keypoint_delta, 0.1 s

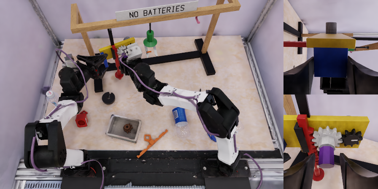R -97 703 581, -42 -3 91, 91 -1 42, 42. L -185 695 563, 46 1 89, 1 -100 0, 50. Camera 960, -3 87 49, 100 4 0

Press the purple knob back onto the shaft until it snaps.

R521501460496500499504500503 L485498511527545484528459484
